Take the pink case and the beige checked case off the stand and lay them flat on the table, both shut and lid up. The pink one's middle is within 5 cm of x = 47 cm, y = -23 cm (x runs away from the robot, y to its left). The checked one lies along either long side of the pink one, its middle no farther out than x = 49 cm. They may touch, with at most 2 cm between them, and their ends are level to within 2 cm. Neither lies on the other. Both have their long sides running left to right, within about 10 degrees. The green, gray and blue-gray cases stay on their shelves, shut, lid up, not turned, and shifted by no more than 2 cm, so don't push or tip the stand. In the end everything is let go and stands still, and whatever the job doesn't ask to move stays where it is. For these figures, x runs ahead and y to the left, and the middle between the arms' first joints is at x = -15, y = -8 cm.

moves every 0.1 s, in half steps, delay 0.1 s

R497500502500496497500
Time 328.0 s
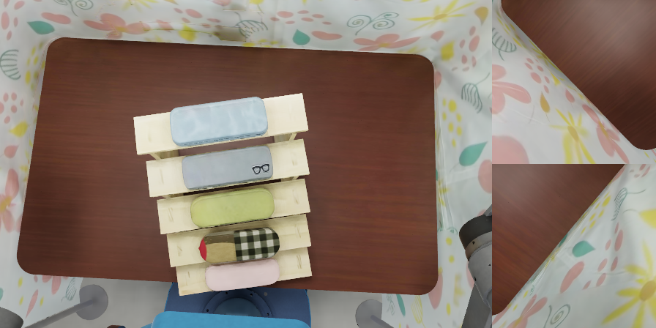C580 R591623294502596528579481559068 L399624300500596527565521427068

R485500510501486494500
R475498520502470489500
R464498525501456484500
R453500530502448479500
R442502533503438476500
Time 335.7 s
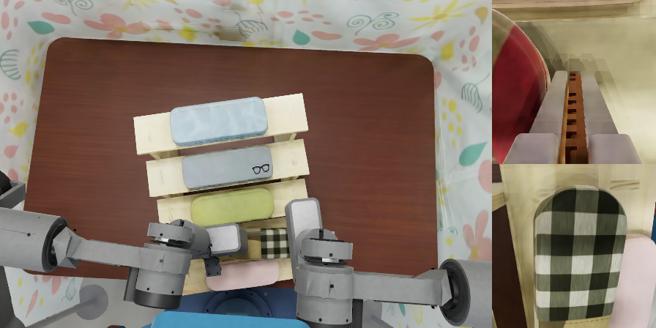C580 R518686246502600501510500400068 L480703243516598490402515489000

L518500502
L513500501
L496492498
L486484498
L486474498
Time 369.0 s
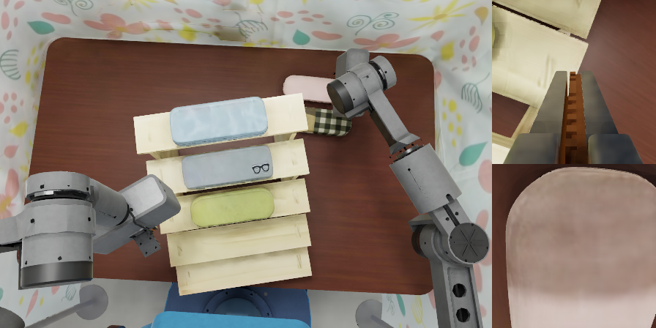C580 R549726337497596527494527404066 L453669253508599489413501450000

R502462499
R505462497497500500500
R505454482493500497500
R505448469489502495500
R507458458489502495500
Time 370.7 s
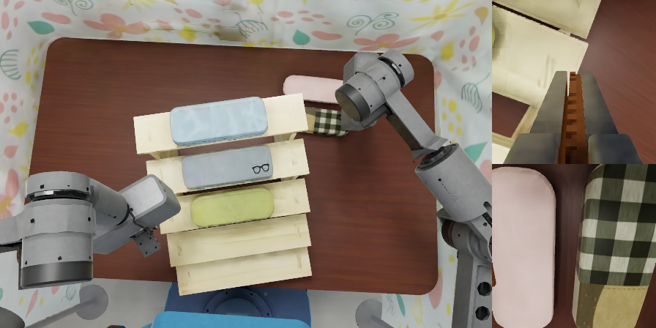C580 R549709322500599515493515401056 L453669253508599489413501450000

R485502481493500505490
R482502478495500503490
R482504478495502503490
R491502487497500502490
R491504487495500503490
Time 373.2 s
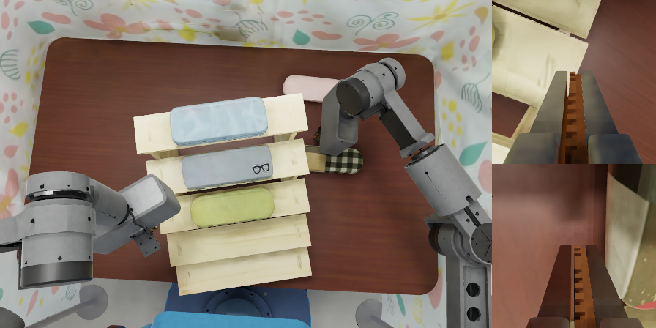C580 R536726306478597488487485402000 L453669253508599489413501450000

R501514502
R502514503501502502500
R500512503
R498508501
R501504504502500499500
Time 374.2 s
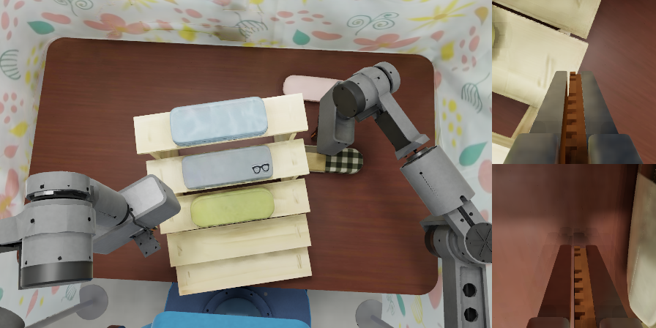C580 R537730309477597491486488402000 L453669253508599489413501450000

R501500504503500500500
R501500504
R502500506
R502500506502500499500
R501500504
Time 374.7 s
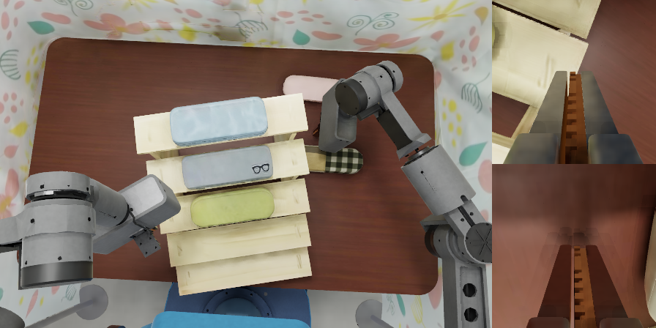C580 R537730310477597493486489402000 L453669253508599489413501450000

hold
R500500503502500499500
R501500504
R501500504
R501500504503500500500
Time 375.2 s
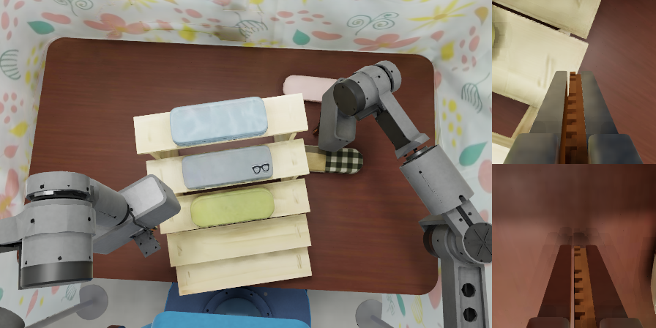C580 R537730311478597494486491401000 L453669253508599489413501450000

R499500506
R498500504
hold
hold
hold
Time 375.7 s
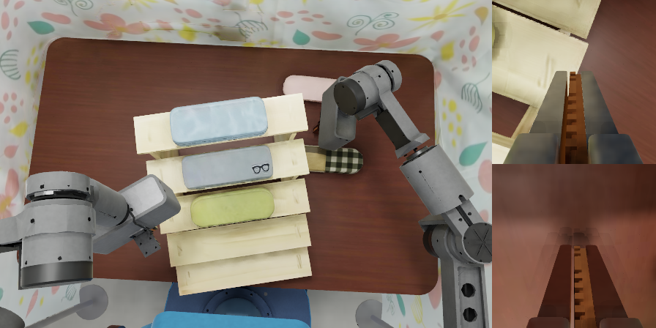C580 R537730312478597495486491401000 L453669253508599489413501450000

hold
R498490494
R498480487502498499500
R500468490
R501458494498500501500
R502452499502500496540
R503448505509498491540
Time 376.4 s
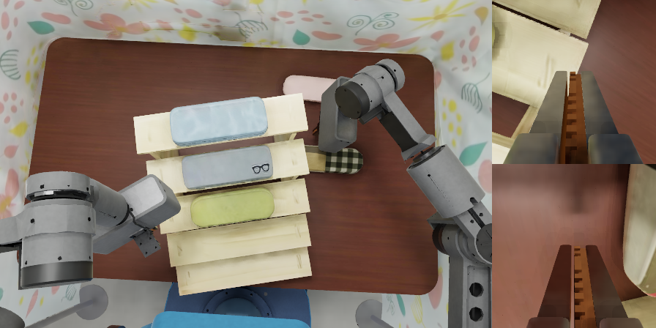C580 R536720309480598496488493401031 L453669253508599489413501450000

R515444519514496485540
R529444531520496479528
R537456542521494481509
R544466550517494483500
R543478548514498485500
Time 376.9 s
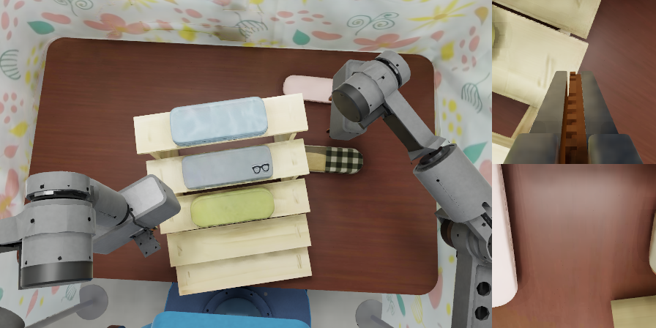C580 R545708319495599511492510401067 L453669253508599489413501450000

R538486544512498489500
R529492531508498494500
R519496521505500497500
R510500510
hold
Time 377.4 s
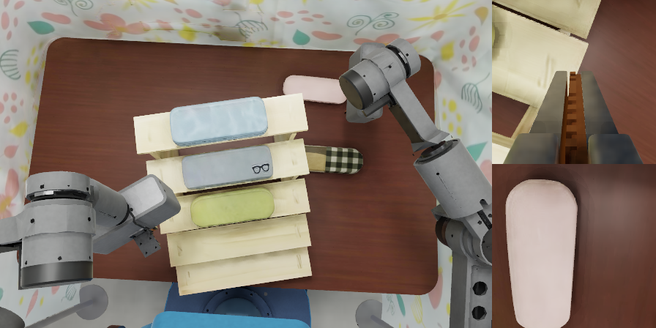C580 R552706326501598517493517402067 L453669253508599489413501450000

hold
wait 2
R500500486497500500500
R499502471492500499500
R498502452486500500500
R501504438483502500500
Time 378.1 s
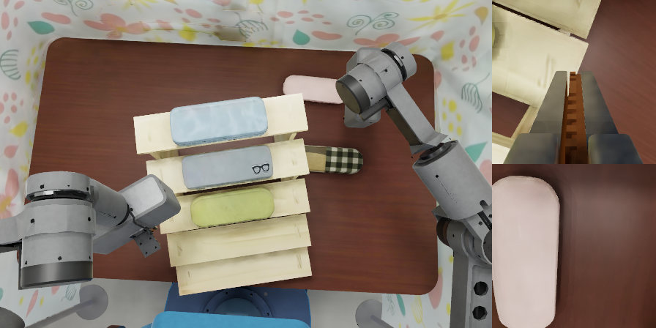C580 R551707320501599511494511401067 L453669253508599489413501450000

R502508430477502499500
R501510424473502499500
R500514430474502501500
R503518437476502500500
R502516454480502499500
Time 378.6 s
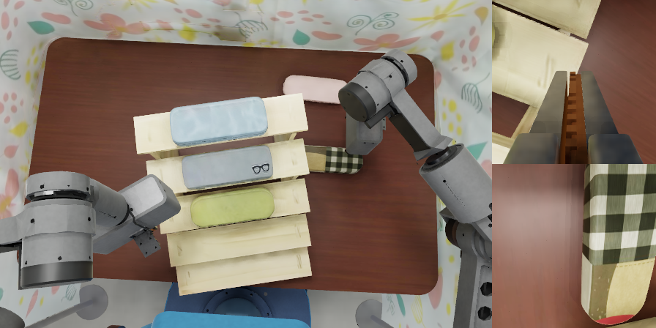C580 R551710301502599488492488401067 L453669253508599489413501450000

R501510470486502500500
R500506486493500500500
R499502496
hold
hold
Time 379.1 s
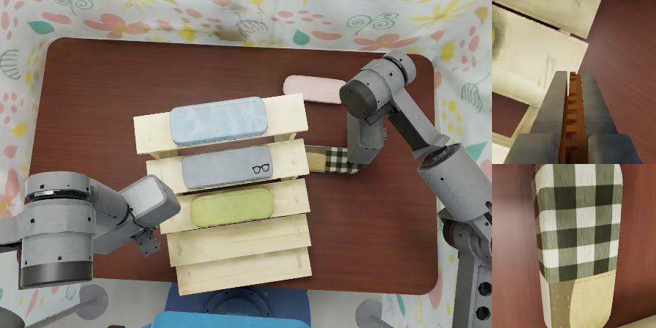C580 R552711297502598482491482402067 L453669253508599489413501450000

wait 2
R502508499
R500516497
R499518496
R499518496
R502518496
R502518496
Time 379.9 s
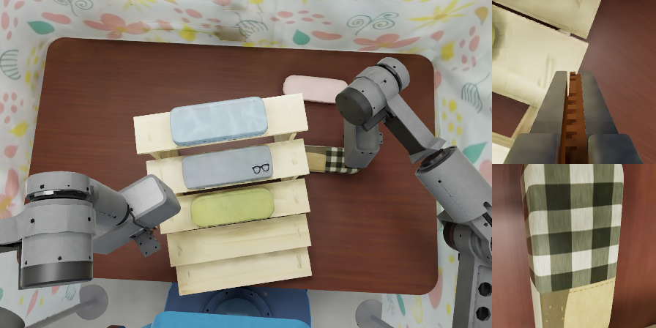C580 R551716296502598481492482402067 L453669253508599489413501450000

R500518497
R500518497
R500518497
R502518496
R502518496
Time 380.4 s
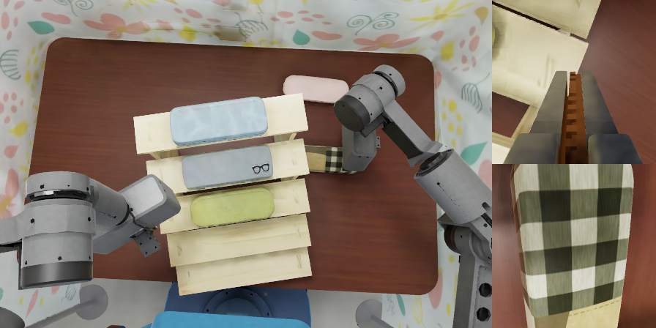C580 R552721295502598481492482402067 L453669253508599489413501450000

R500518497
R500518497
R499518496
R500518497
R500514497
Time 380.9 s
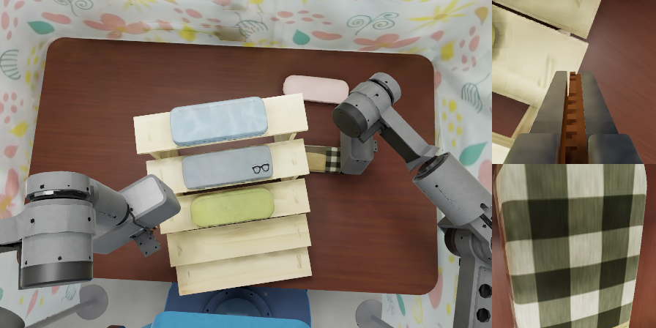C580 R552726294502598481492482402067 L453669253508599489413501450000

R500514497
R500518497
R502518496
R502518496
R500512497
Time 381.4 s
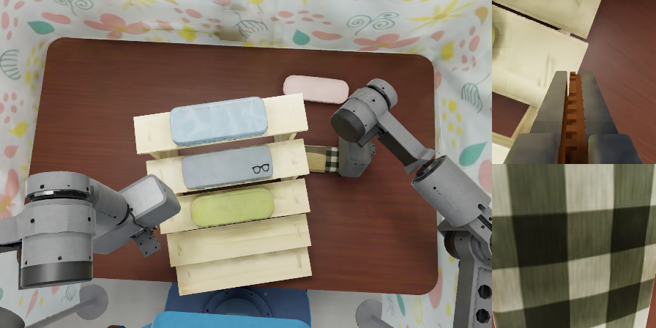C580 R552730293502598481492482402067 L453669253508599489413501450000

R499504498502500499495
R500502500502500499495
R501500502500500500490
R501500502500500500490
R500500500500500500490
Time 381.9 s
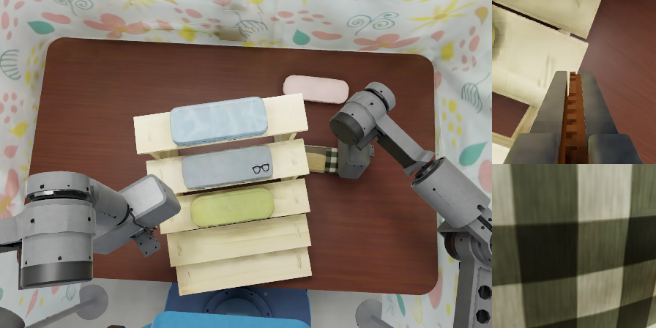C580 R552731293502598482491482402060 L453669253508599489413501450000

R500500500500500500495
R500500500500500500495
R500500500500500500495
R500500500500500500505
hold
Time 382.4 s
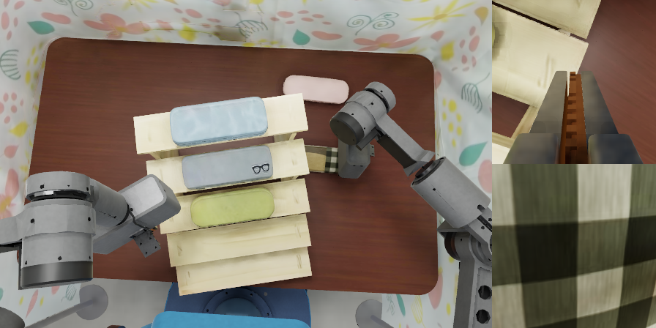C580 R552730293502598482491482402060 L453669253508599489413501450000

hold
R499490506
R498480511504500499500
R497486519506502498500
R496494525504502499500
R495496521
R494498519504500499500
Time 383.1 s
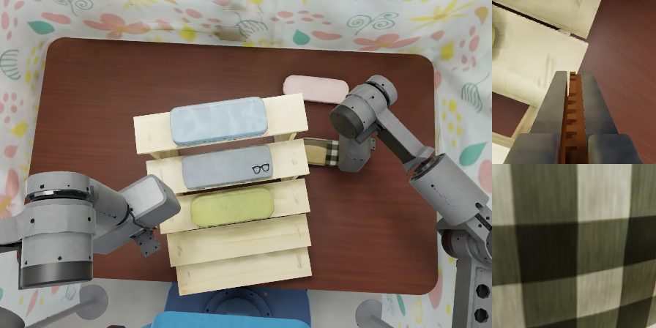C580 R552728298502599485490485402060 L453669253508599489413501450000

R493500525509500499500
R492500527509500499500
R494500526507502500500
R492500527507502500500
R492500527507500500500
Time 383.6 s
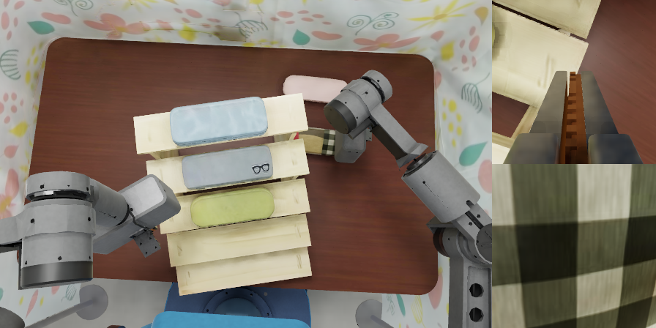C580 R550728305503600492488493401060 L453669253508599489413501450000

R492500523507500500500
R493500522506502498500
R495500521506500498500
R493500517504500499500
R494500516504500499500
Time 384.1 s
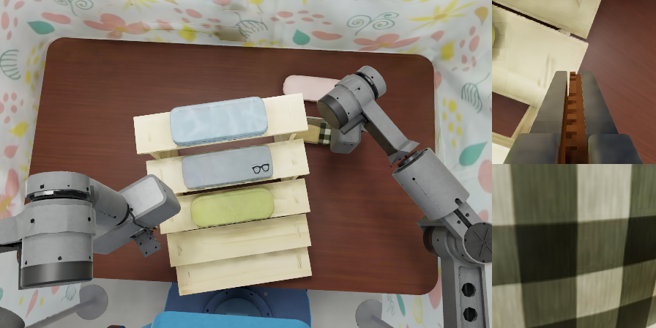C580 R548728311504600498488498401060 L453669253508599489413501450000

R495500513504500499500
R496500512504502499500
R496500512
R498500511503500500500
R497500510
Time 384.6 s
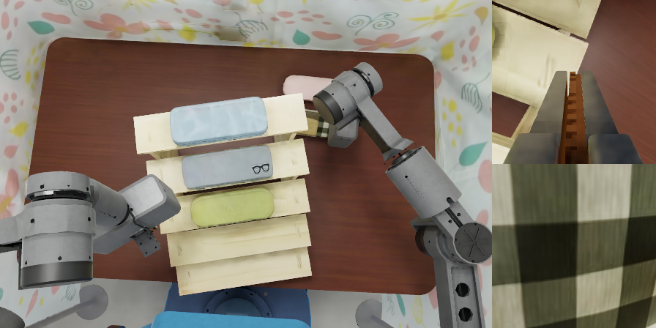C580 R547728315504600502487502401060 L453669253508599489413501450000

R497500510503500500500
R497500510
R497500507502500499500
hold
R498500504
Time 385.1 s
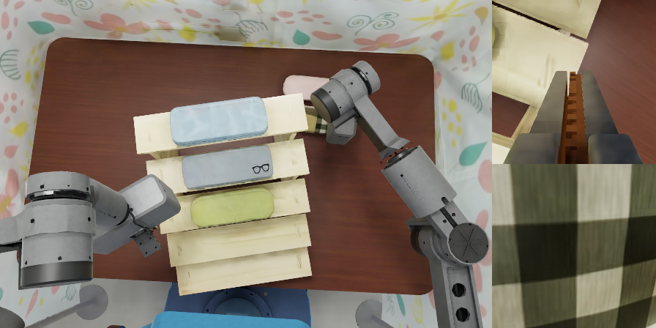C580 R547727317504600503487504401060 L453669253508599489413501450000

R499500506503500500500
R498500504
R499500506
R499500506
R497500502502500499500
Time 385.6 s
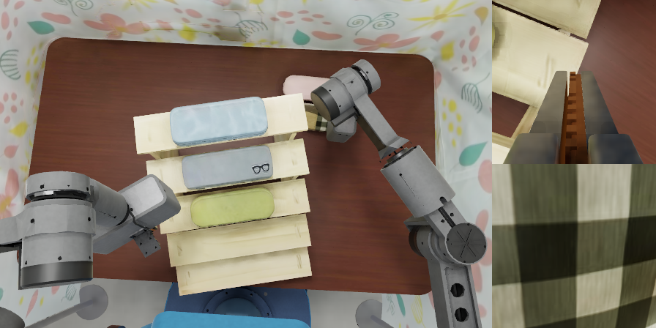C580 R547727318504600505487505401060 L453669253508599489413501450000

R498500504
R499500506
R498500504503500500500
R498500504
R502500506
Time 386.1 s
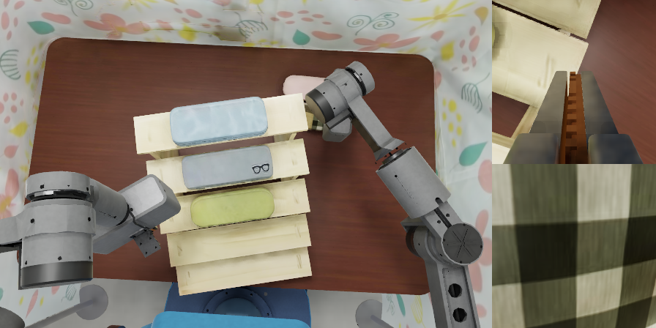C580 R545727319504600507488507401060 L453669253508599489413501450000

R498500504
R497500502
hold
hold
hold
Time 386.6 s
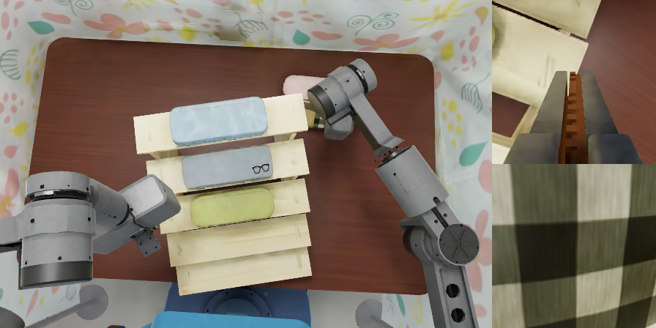C580 R546727320505600507487507401060 L453669253508599489413501450000

hold
R500502500501500502500
R500504500
R500504500501500504500
R500506500
R503506500501502504500
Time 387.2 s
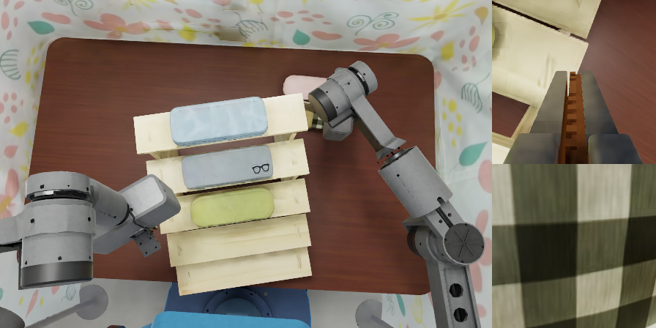C580 R545728320502600507488507401060 L453669253508599489413501450000

hold
R500502500
R499504498
R499506498
R500506500
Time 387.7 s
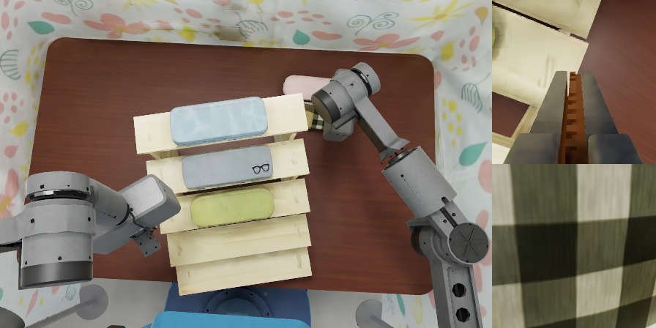C580 R545729320501600507487507401060 L453669253508599489413501450000

R500504500
R500504500
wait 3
R500498500
R499496498
hold
hold
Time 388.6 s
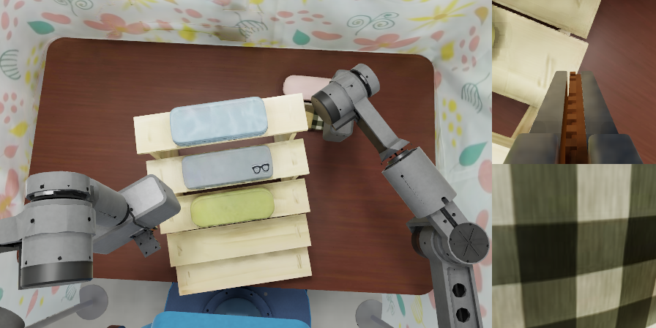C580 R545730319501600507487507401060 L453669253508599489413501450000

hold
R501500502500500500514
R501500502500500500506
hold
hold
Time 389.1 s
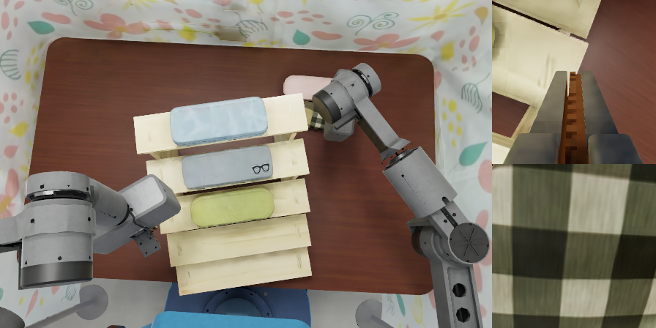C580 R545730320501600507487507401067 L453669253508599489413501450000

R500488500
R500476500
R501468502
R501464502501500502500
R501464502
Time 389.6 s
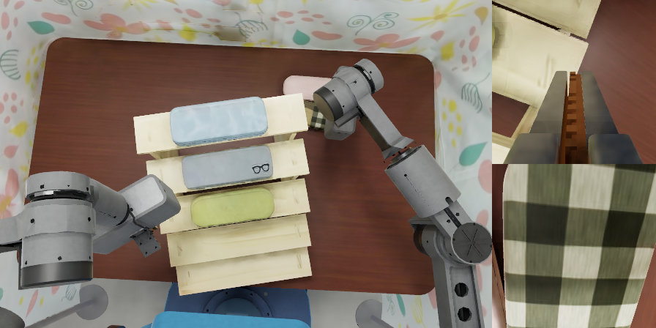C580 R545724320500600508487508401067 L453669253508599489413501450000

R504464502504500502500
R509456509507496500500
R516446516508492497500
R522448524508494497500
R523454530508494497500
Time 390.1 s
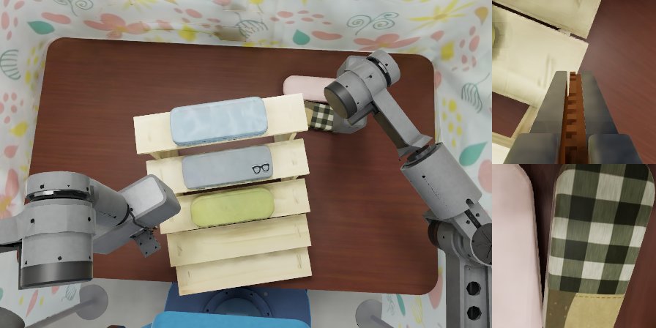C580 R548711323501599513491513401067 L453669253508599489413501450000

R518468526506496498500
R514480520504498499500
R507490510
hold
hold
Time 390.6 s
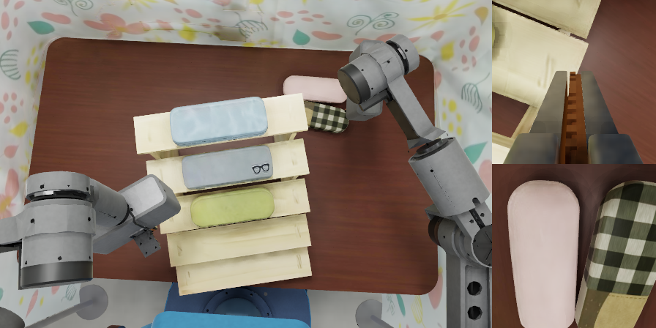C580 R552706327501599516493516402067 L453669253508599489413501450000

hold
R496504488498500501495
R493506473496500501495
R489510459491502504490
R484516450487502506490
R486524449487502506490
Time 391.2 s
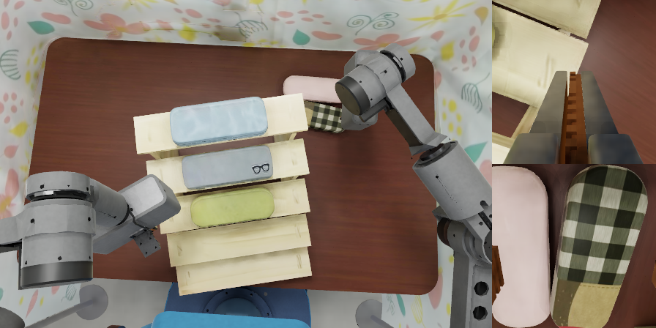C580 R548708319499599511493511401054 L453669253508599489413501450000

R486528451487504506490
R487538458485502506490
R489546464483502507490
R492554474483504507490
R495558482483502507490
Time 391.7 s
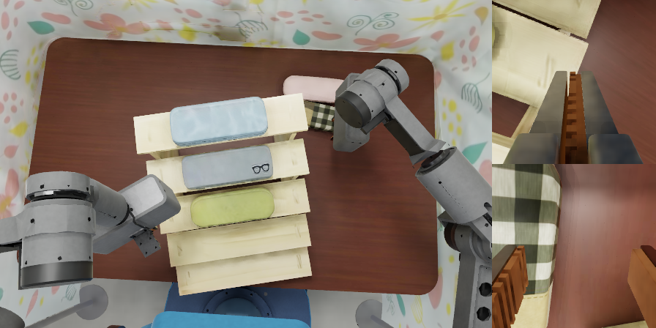C580 R546719308492600496489496401033 L453669253508599489413501450000

R496550491489502505490
R496540498493502505490
R498532504498500501490
R500528507502500499490
R501518512504500499491
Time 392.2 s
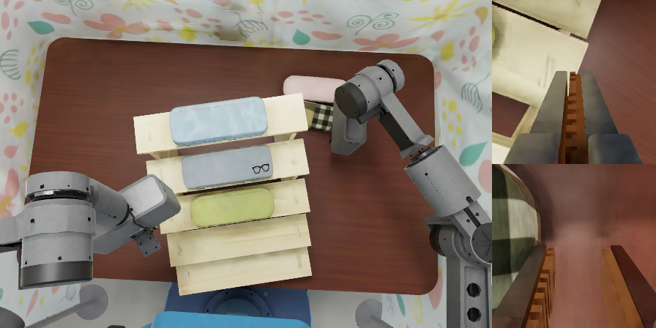C580 R546728308490599491488490401012 L453669253508599489413501450000

R500500500500500500500
R500500500500500500500
R499506506503500500505
R500504500500500500505
R501500502
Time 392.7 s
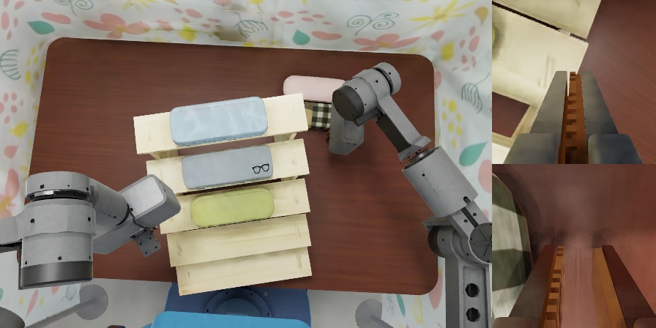C580 R545730309490599493488491401011 L453669253508599489413501450000

hold
hold
hold
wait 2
R500500503
R501500504
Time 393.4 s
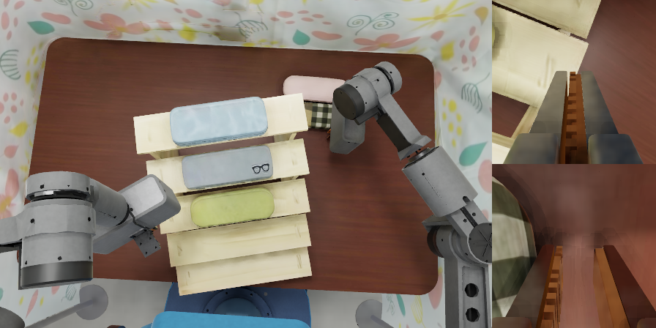C580 R546730309490599492488491401011 L453669253508599489413501450000

R501500504503500500500
R501500504
R498500504
R501500504
R501502504
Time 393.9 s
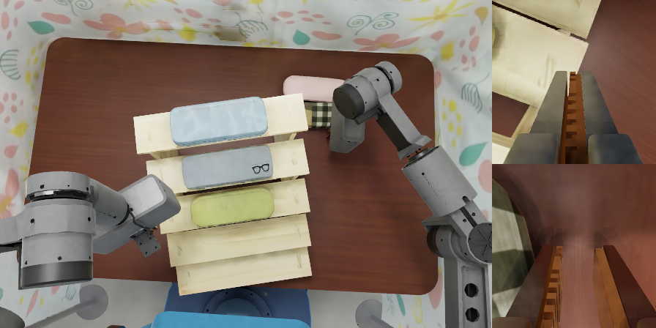C580 R546730310489599493488492401011 L453669253508599489413501450000

R501500504
hold
hold
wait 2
R498492494 L500500500500500500540
R498482487 L500500500500500500540
